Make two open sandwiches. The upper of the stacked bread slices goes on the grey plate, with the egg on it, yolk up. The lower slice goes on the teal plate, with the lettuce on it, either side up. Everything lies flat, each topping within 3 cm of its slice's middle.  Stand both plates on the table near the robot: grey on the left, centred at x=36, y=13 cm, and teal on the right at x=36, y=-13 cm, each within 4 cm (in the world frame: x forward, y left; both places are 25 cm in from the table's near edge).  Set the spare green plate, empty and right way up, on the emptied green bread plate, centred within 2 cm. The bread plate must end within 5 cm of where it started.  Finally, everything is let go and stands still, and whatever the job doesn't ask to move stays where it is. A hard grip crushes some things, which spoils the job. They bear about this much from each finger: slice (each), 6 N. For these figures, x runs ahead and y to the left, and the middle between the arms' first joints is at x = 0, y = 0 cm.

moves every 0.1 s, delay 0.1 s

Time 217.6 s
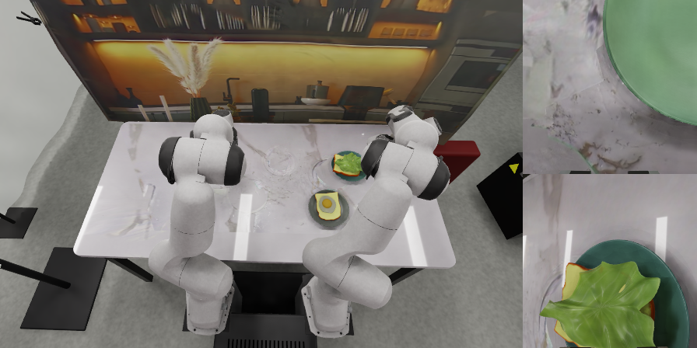C558 R617768441440579512580560503021e589662353 L456776433500599484499516599018e458648351

L537494464510527498500
L536494464510527497500
L536495465510527497500
L536495465510527496500
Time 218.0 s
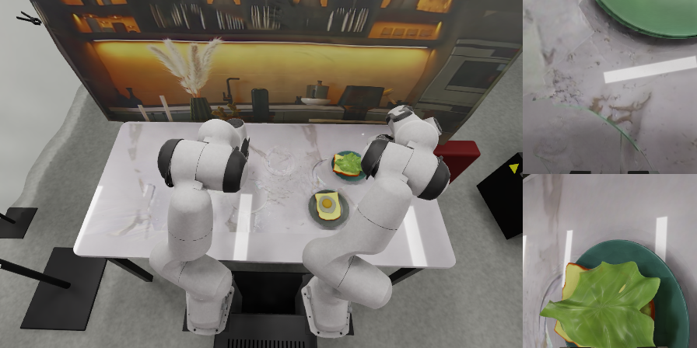C558 R617768441440579512580560503021e589662353 L469776427499600495527506596018e460644345

L536495465510527496500
L536495466510527495500
L535495466509527495500
L535495467508526494500
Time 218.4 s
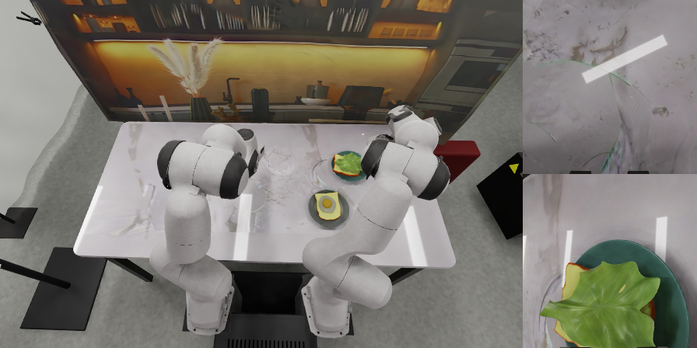C558 R617768441440579512580560503021e589662353 L482776420503600504552495585018e461642341

L534495467508526493500
L533495468508526492500
L531495469508526492500
L530495470507525492500
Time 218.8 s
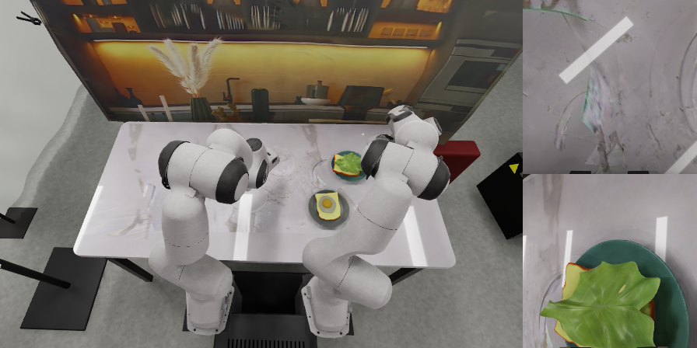C558 R617768441440579512580560503021e589662353 L496775413513599510573484566018e461641339

L530495471507525492500
L530496472506525492500
L530497472505526492500
L530499473505526491500
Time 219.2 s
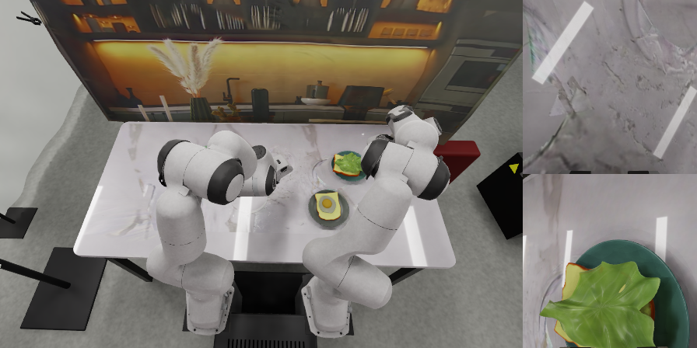C558 R617768441440579512580560503021e589662353 L508774405525596510586473544018e459640339

L530502474504526491500
L531504475504525491500
L532506475503525491500
L534506476503525490500
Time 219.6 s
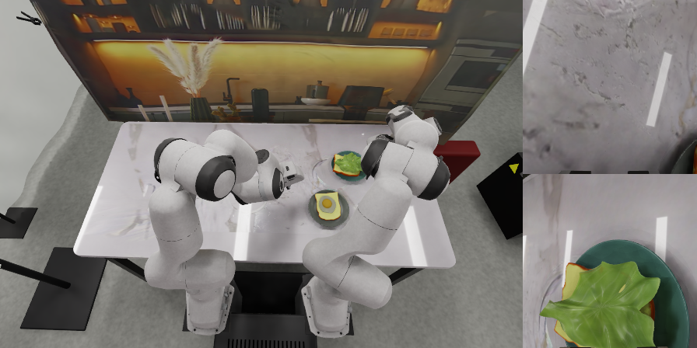C558 R617768441440579512580560503021e589662353 L520773398536593505591463517018e455641342

L533505479502524490500
L524505485501517492500
L520505487500515493500
L517505488499514494500
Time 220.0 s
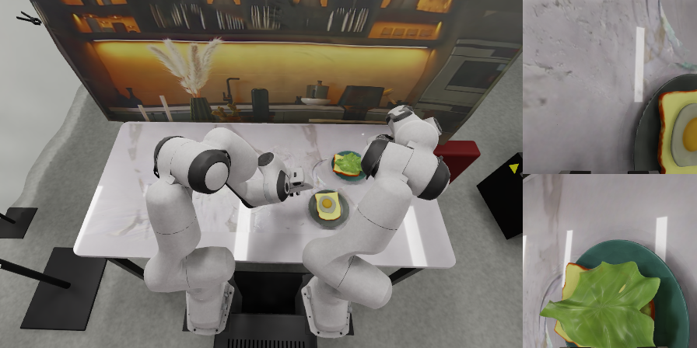C558 R617768441440579512580560503021e589662353 L530773392544590498589456496018e451644348

L516504487499513495500
L512504489498511496500
L509503489498510496500
L507503490498509497500
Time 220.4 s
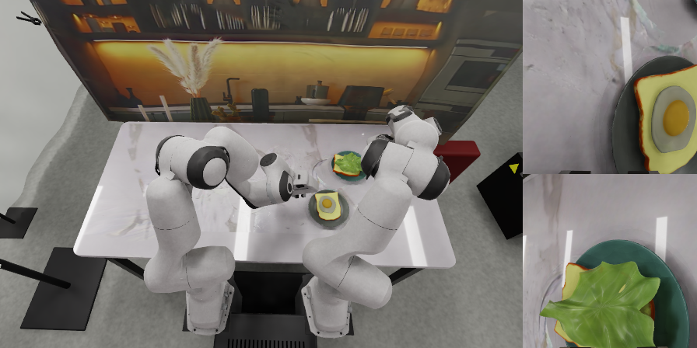C558 R617768441440579512580560503021e589662353 L535773390548587494586452486018e450647351

L506503490498508497500
L506503489498508497500
L504503490498507498500
L504503490497507498500
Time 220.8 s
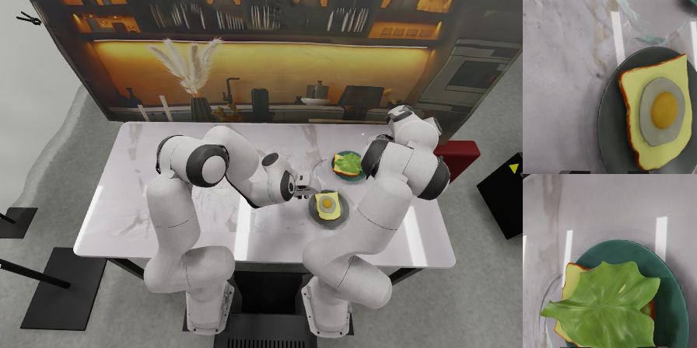C558 R617768441440579512580560503021e589662353 L538773389550586491584449481018e450648353

L504503490497507498500
L502502491497506498500
L500502492498505499500
L498502492498504499500
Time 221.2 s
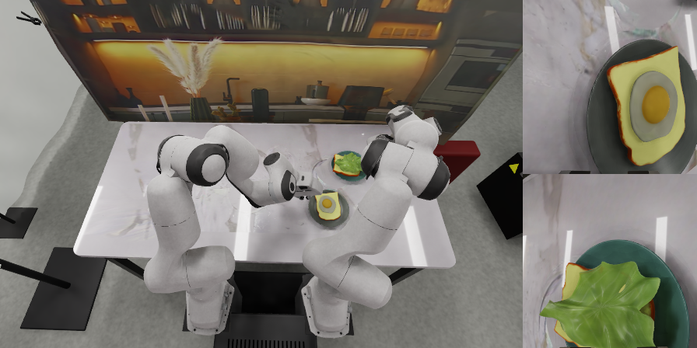C558 R617768441440579512580560503021e589662353 L540773388551585488582448478018e450649354

L497503493498503499500
L497503493498503499500
L496503493498503500500
L496502494
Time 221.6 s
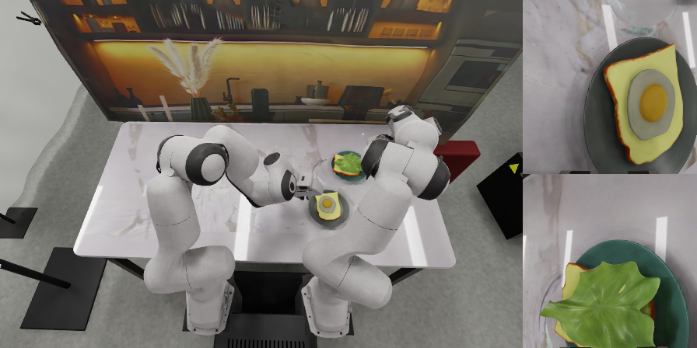C558 R617768441440579512580560503021e589662353 L540773387551585487582447477018e449649354

L497502495
L498501496
L498501496
L498500497
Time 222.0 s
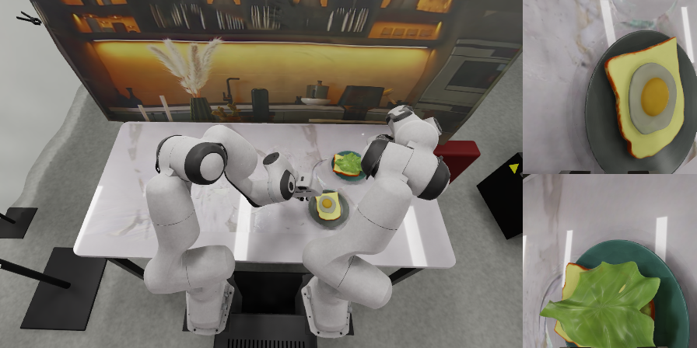C558 R617768441440579512580560503021e589662353 L540774387551585485581447476018e448650355

L499500499
hold
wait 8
L500509506500499500506
L500520511500499500506
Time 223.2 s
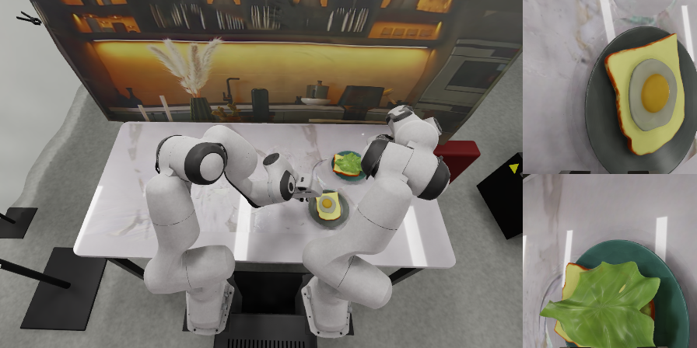C558 R617768441440579512580560503022e589662353 L540774386551585485581447476019e448650355

L502532517
L506540521
L510535517
L514534513
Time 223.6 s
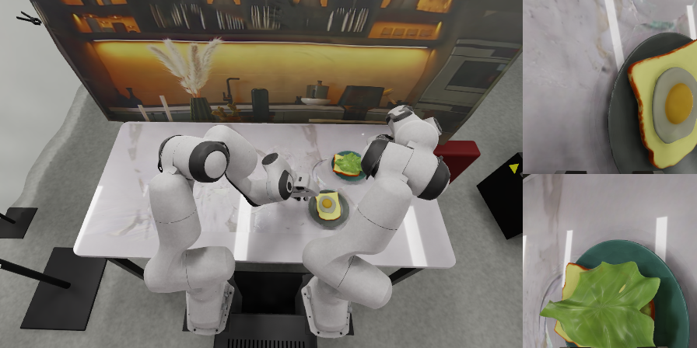C558 R617768441440579512580560503022e589662353 L538779390549586485582449476022e450653358

L515533510
L514526508
L514523506
L514520504
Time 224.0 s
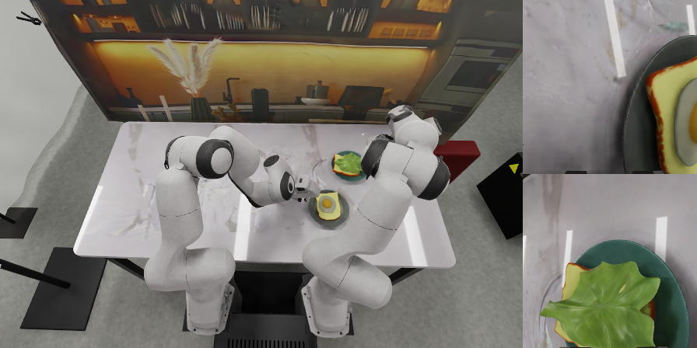C558 R617768441440579512580560503022e589662353 L540786392550585484582448477022e451659363

L511516503
L509514503
L511512502
L514512502
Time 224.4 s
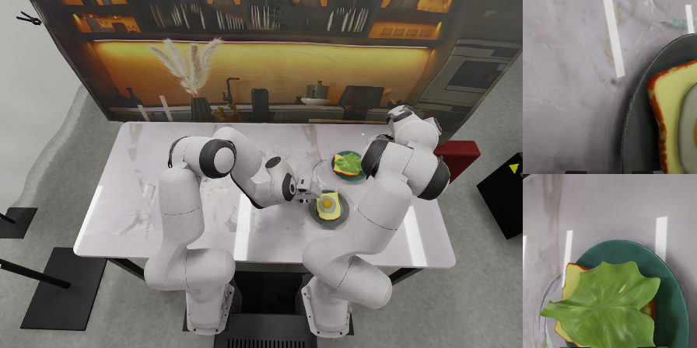C558 R617768441440579512580560503022e589662353 L542788391550585484582447477022e453661365

L513511502
L514511501
L514511501
L514512501
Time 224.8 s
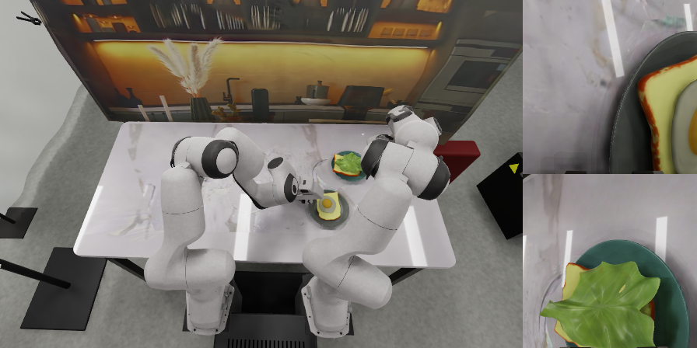C558 R617768441440579512580560503022e589662353 L544788391550585484581447475022e454662365

L514512500
L515512500
L512511501
L509511502
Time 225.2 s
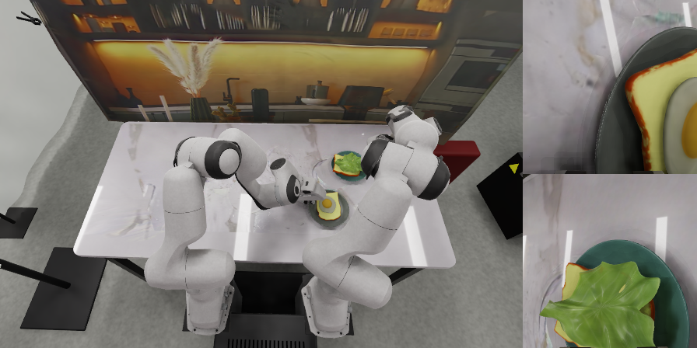C558 R617768441440579512580560503022e589662353 L547789390551585484581447474022e456663365

L507510503
L505510503
L505509503
L506509502
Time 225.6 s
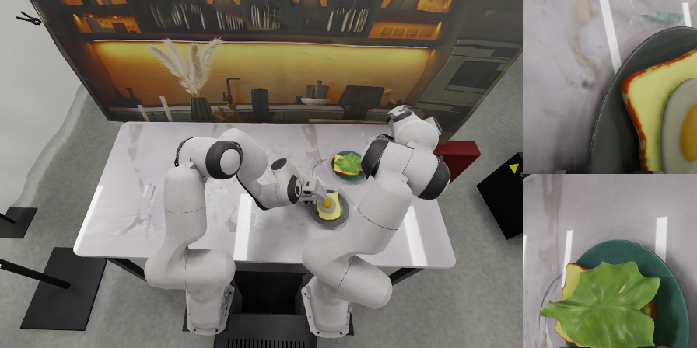C558 R617768441440579512580560503022e589662353 L547789390551585484581447475022e457663365

L506508501
L504506500
L502503501
L500501501
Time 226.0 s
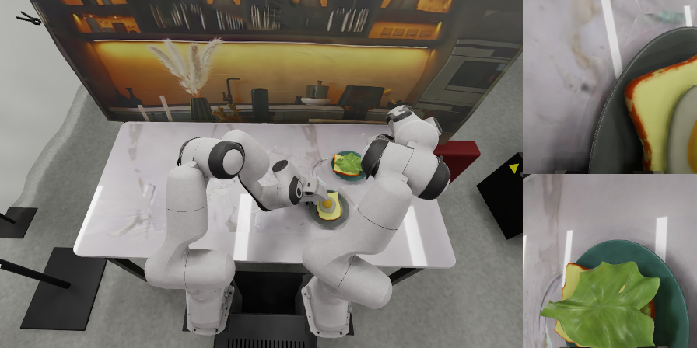C558 R617768441440579512580560503022e589662353 L549792390551585485581447476022e458665366

hold
L499498501
L499498500
L499498499
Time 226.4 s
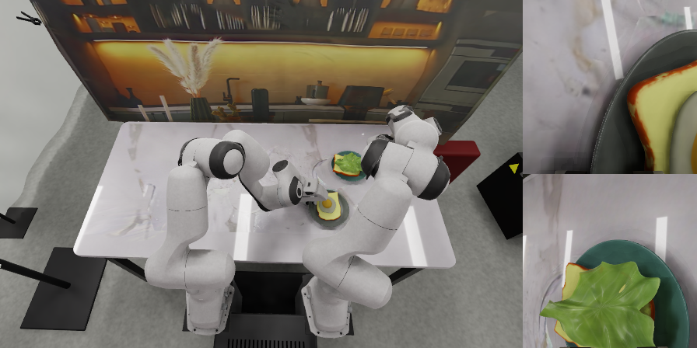C558 R617768441440579512580560503022e589662353 L549792391551585485581447477022e458666367

L499498499
L499498499
L499498499
L499498499
L499498499
L499498499500500500478
L499498499500500500478
L499498499500500500491
L499499498500500500492
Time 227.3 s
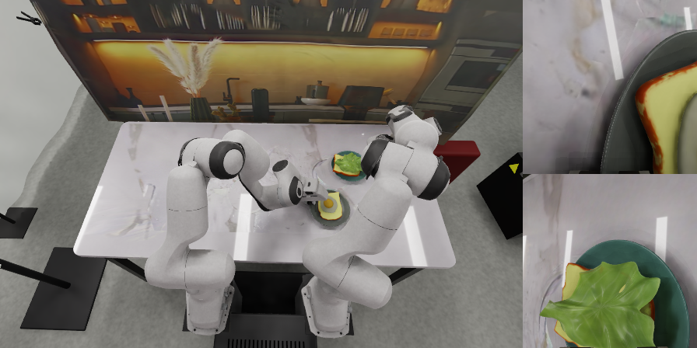C558 R617768441440579512580560503022e589662353 L549792391551585485581447477009e458666367

L499500498500500500492
L499500498
L499500498
L499500498
L499500498
L499500498
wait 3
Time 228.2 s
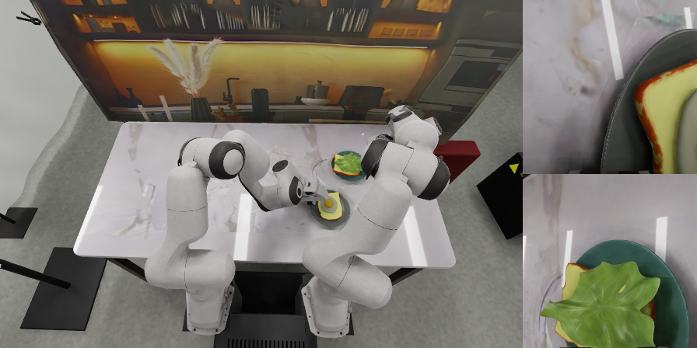C558 R617768441440579512580560503022e589662353 L549791391551585486582447477009e458665366

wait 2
L500498501499501498492
L500495501499501495492
L500492501498501492492
L500491501497501490492
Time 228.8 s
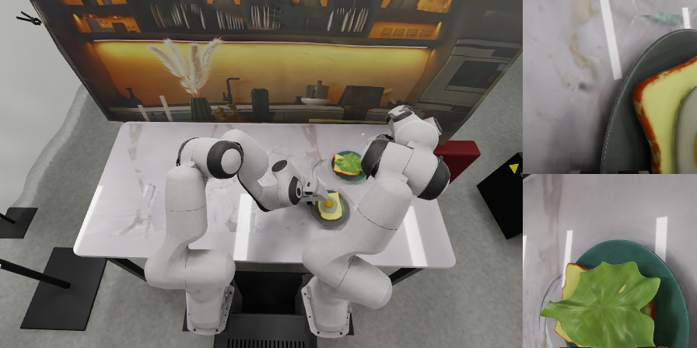C558 R617768441440579512580560503022e589662353 L549790390552584485581446477008e456665367

L501492502497501488493
L503493502496501486493
L505493502496501485494
L506493503496501484495
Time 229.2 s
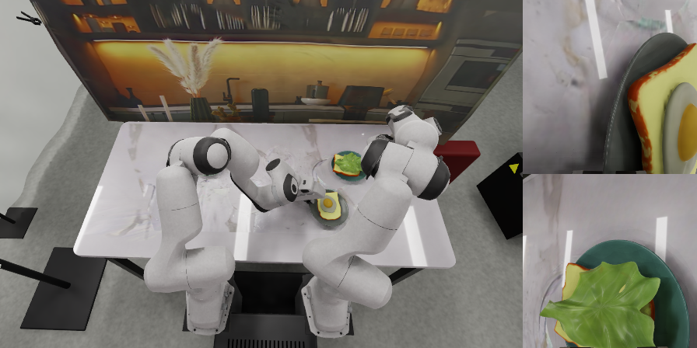C558 R617768441440579512580560503022e589662353 L548786390560578482575438479006e447668369

L506490503496501483495
L507487503496501482496
L506478503496501481496
L506470503495501480496
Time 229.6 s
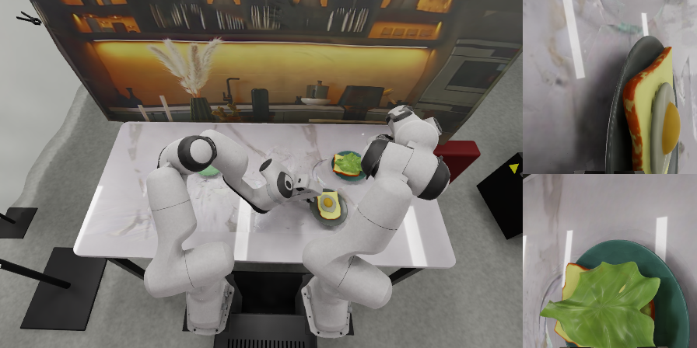C558 R617768441440579512580560503022e589662353 L548783390570569480566428482005e435674373

L492473503496501483496
L476479504497502487496
L469486503498502491496
L462491502499502493496
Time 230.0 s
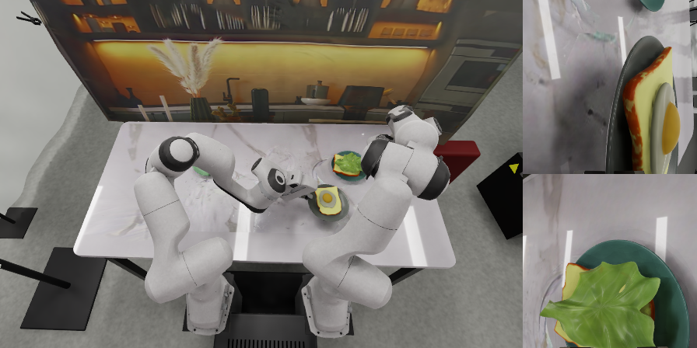C558 R617768441440579512580560503022e589662353 L544776390578559479557419486005e422678372

L460493501500503495496
L460495501500503496496
L458495501501503497496
L455495502501504498496
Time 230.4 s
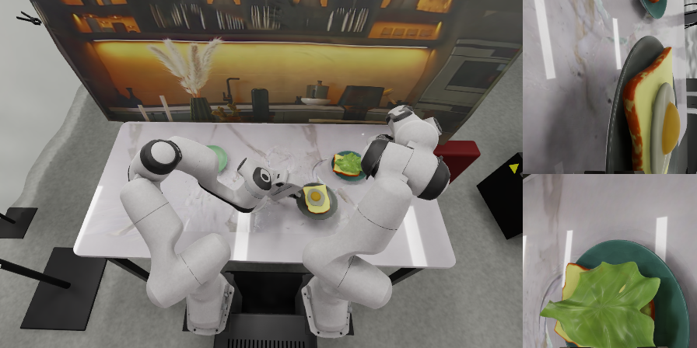C558 R617768441440579512580560503022e589662353 L531776391580556479554417487005e410678367

L456495501501504499496
L454495502501504500496
L453496501501504500496
L454496501501504500496
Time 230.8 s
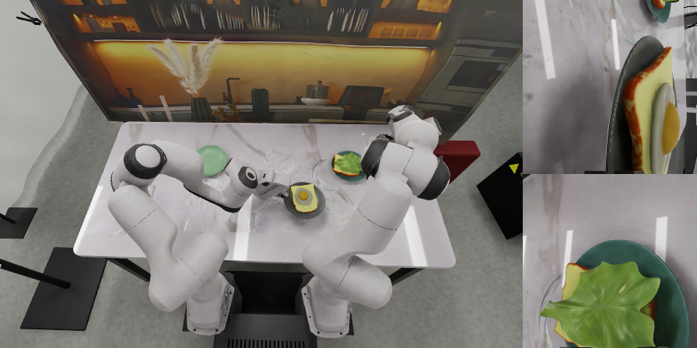C558 R617768441440579512580560503022e589662353 L518775392581555479553416487005e401675361

L452496501501504500496
L451497502501504500496
L452498502501504501496
L451498502501504501496
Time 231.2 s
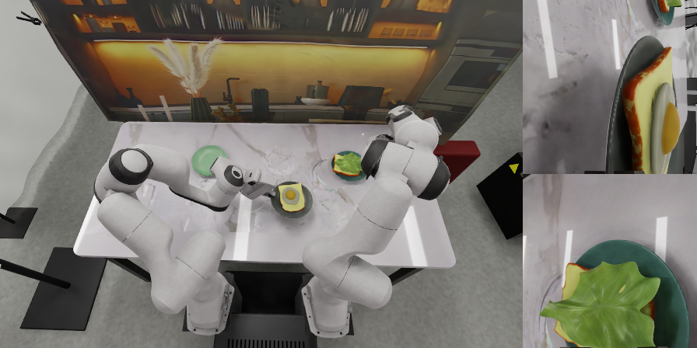C558 R617768441440579512580560503022e589662353 L504775393581555479553416487005e394671352

L450499501501504501496
L450500501501504501496
L449501501501504501496
L448501501501504501496
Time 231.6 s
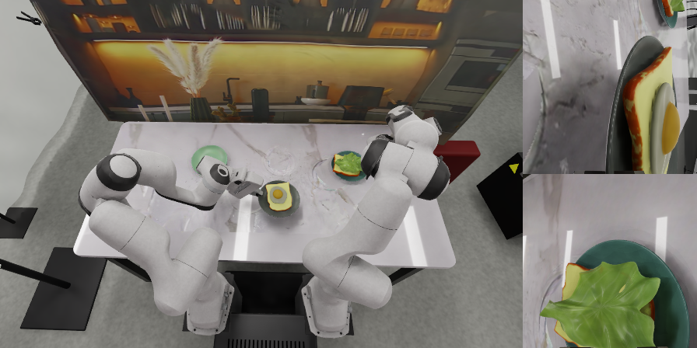C558 R617768441440579512580560503022e589662353 L490774394581555479553416487005e390666344

L450501502501504501496
L449501502501504501496
L448501503501504501496
L449500505501504500496
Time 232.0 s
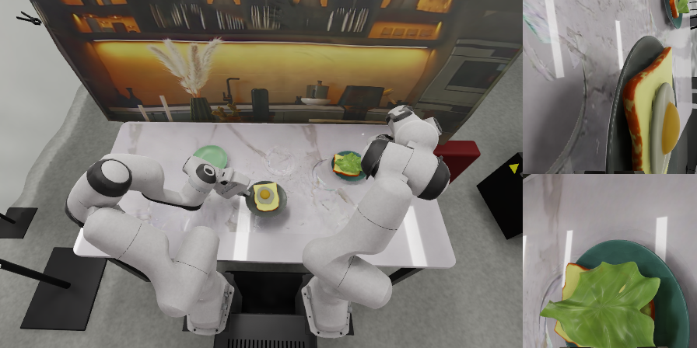C558 R617768441440579512580560503022e589662353 L477774393581555479554417487005e387663337

L447500506501504500496
L446499506501504500496
L453499505500504501496
L456499505500504501496
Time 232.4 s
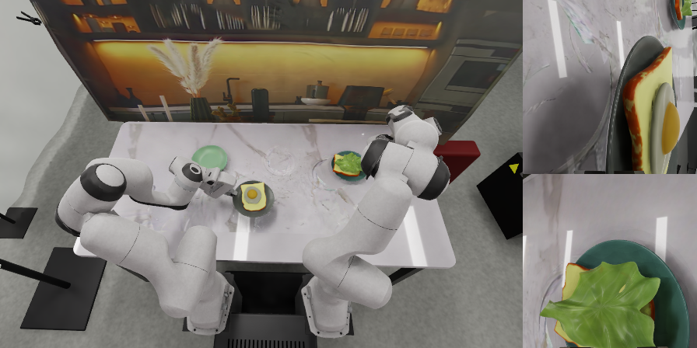C558 R617768441440579512580560503022e589662353 L463775394581555479554417487005e385661331

L458499505500504501496
L463500504501504500496
L467500504501504500496
L476506503501504504496
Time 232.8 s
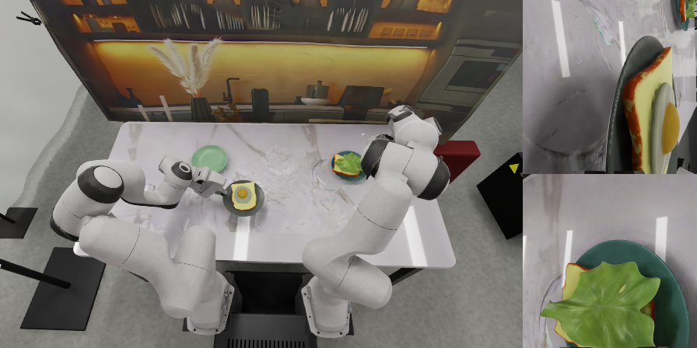C558 R617768441440579512580560503022e589662353 L453775395580556479554417486005e385659328

L484513503502504507496
L489517503502504510496
L492521504503504512496
L494521504503503514496
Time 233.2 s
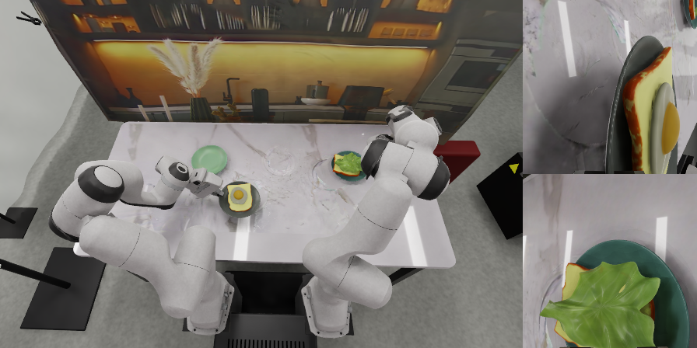C558 R617768441440579512580560503022e589662353 L449777395578560480558420485005e386659328

L494519503503503515496
L493517503503502515496
L492516502503502515496
L492515502503502515496
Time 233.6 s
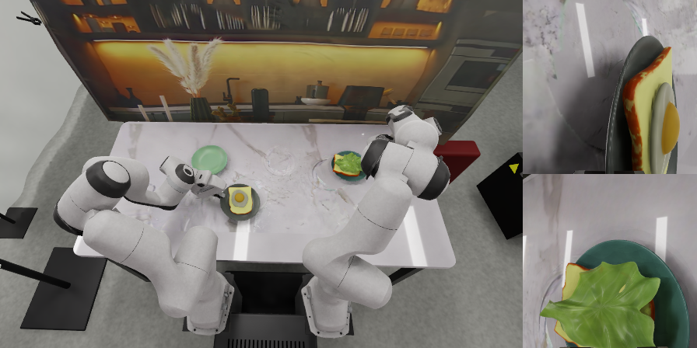C558 R617768441440579512580560503022e589662353 L449782395571568481565427481005e389658332

L492514502502502515496
L492513503502502514496
L492513503502502514496
L492514503502501513496
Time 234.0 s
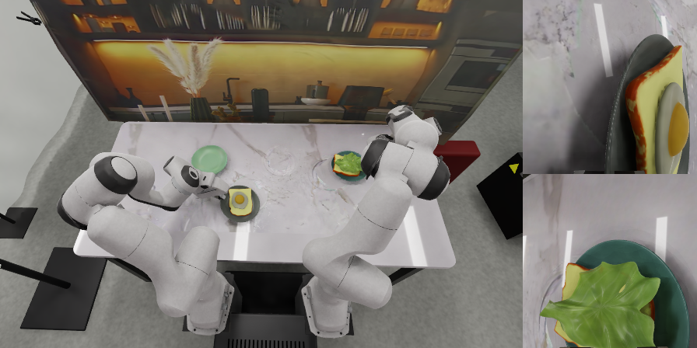C558 R617768441440579512580560503022e589662353 L449785395563575483572434479005e392655335

L493514503502501513496
L493512503502501511495
L494512503501501510495
L493512503501501509494
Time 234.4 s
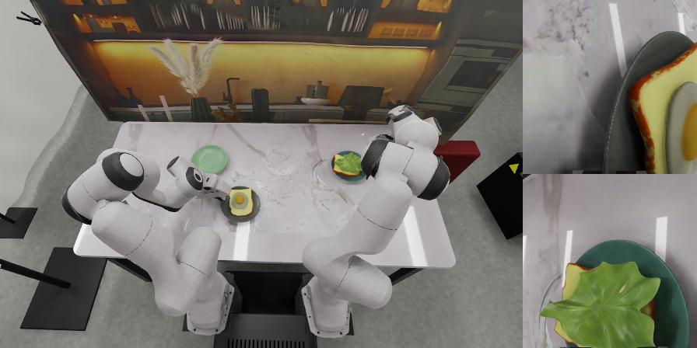C558 R617768441440579512580560503022e589662353 L449788395557581485578441478006e396654337

L493512503501501508494
L494509503501502506494
L494507503501502505494
L495505503500501505494
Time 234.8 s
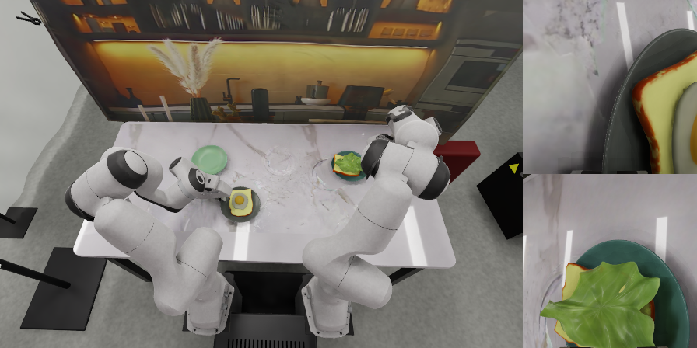C558 R617768441440579512580560503022e589662353 L449790395554583485580444477007e397654339

L494505503500501504494
L494505503500501504494
L494505503500501504494
L495504503500501504493
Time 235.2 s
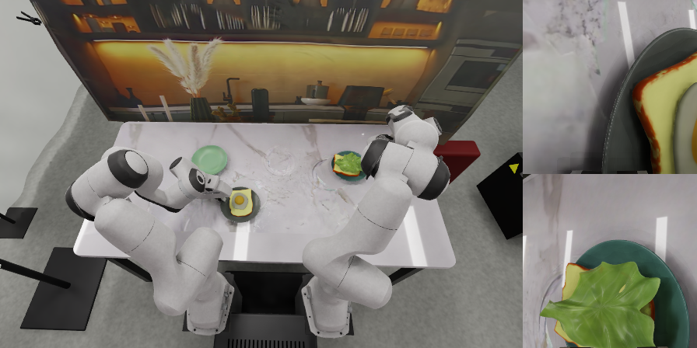C558 R617768441440579512580560503022e589662353 L448791395553583485580445477007e398654339

L496502503
L497500503
L497500503
L498500502
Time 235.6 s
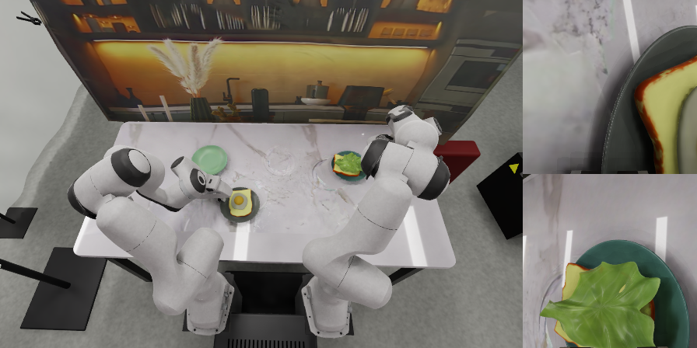C558 R617768441440579512580560503022e589662353 L448792396550585485582447476008e399654340

L499500502
hold
hold
hold
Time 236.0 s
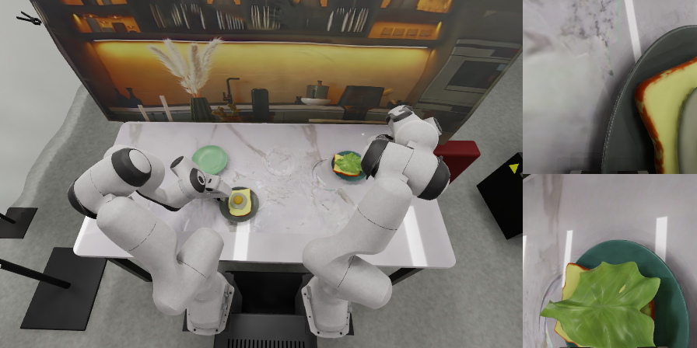C558 R617768441440579512580560503022e589662353 L447792396550585485582448476008e399654340

hold
L501499500500500499514
L501500500500500499511
L501500500500500499510
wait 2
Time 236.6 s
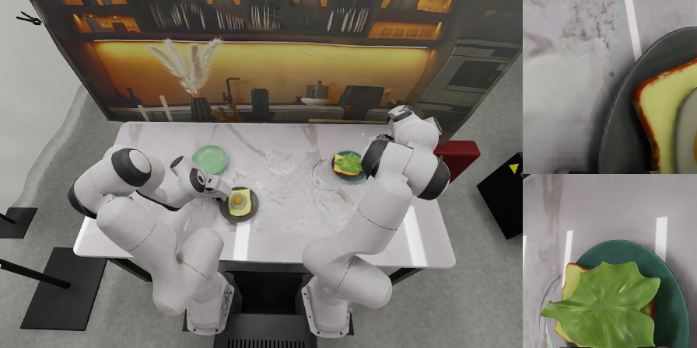C558 R617768441440579512580560503022e589662353 L447791396550585485582448476018e399654340

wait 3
R507504493497499498500 L497493501
R514509486494499496500 L493485502
R518512481492498494500 L490475503
R518513481492498494500 L488468502
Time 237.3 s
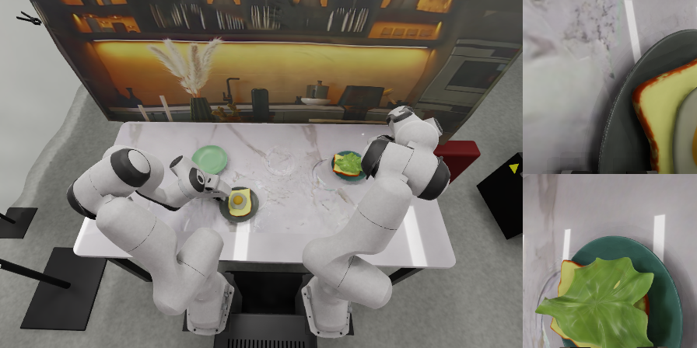C558 R619769440441580510581559501022e589662353 L446790397551585485582447477017e399653339

R515510483493498494500 L488466501
R509506489495498496500 L492474499
R506504491496498496500 L494477497
R505503493496498497500 L497479496
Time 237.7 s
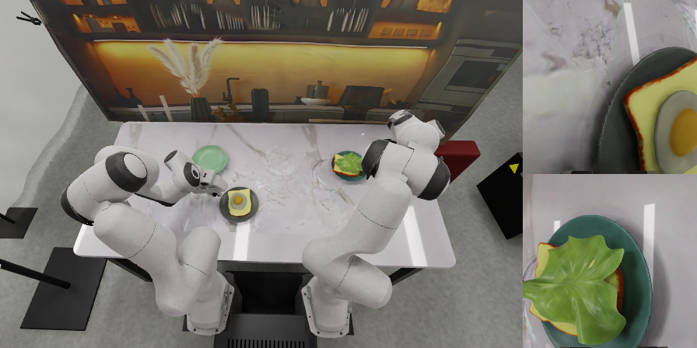C558 R623772436444583506583556499022e590663354 L443783398551585486582447477017e399649334

R505503493496498497500 L497480496
R505503493497498497500 L497482495
R505503493497498497500 L497484495
R504502494497498498500 L497485495
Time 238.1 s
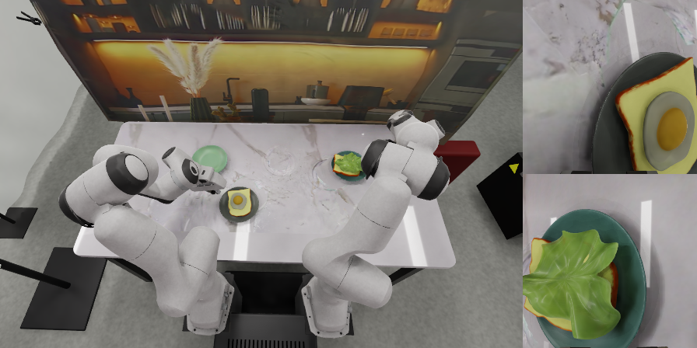C558 R623773435445584504584555498022e590663354 L442779399551585486582447477017e402647332

R503502495498498498500 L498485494
R503501496498499498500 L498485494
R503501496498499498500 L498488494
R503501496498498498500 L499491494
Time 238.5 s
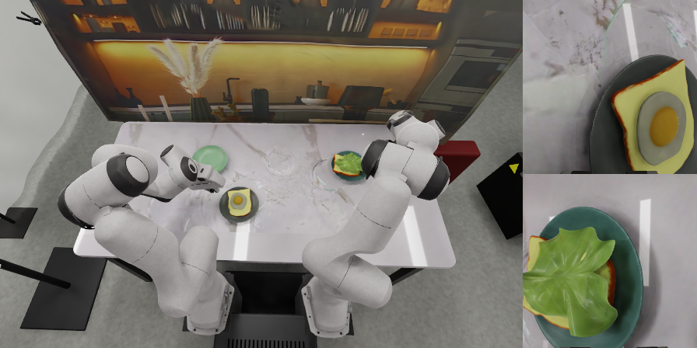C558 R624773434446584503584554498022e590663354 L442776399551585486582447477017e403645330

R502500497 L500493494
L501494494
L501495494
L500496494
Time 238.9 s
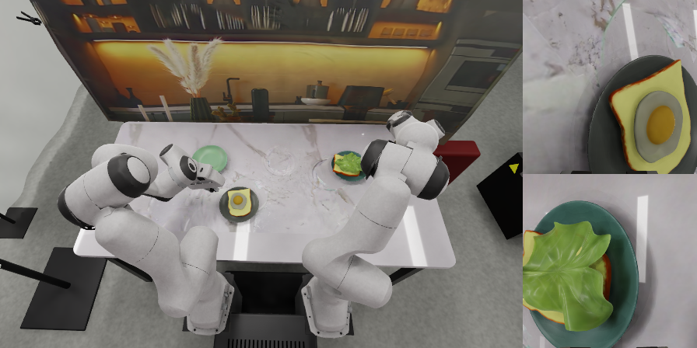C558 R624774433447585501585553498022e590663354 L442775399551585486582447477017e404644329

L499498495
L499499497
hold
hold
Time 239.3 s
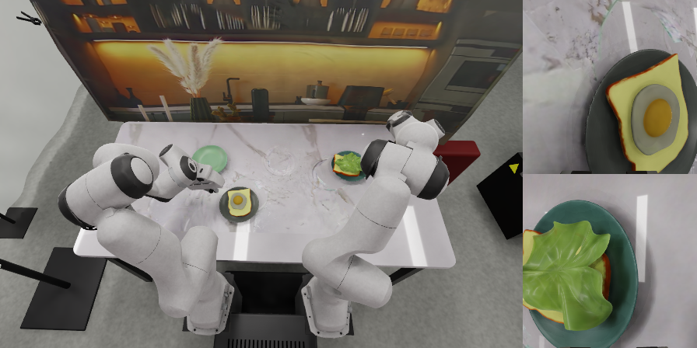C558 R624774433447585501585553498022e590663354 L441774398550585485582447476017e406642328

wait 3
R500510505
R501520511
R503532517
R504541522
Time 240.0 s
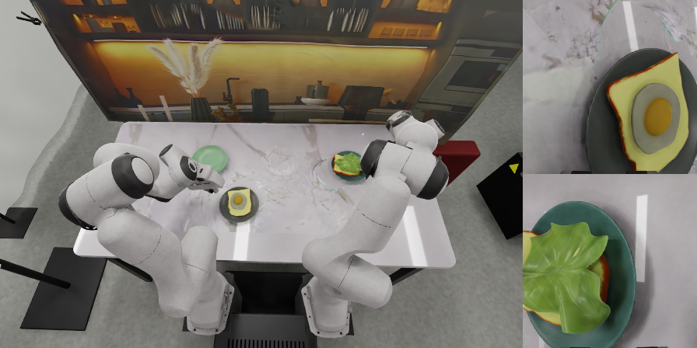C558 R625775434447585501585553498022e590665355 L441774398550585485582448476017e406642328

R503535519
R501533518
R498529517
R499520515
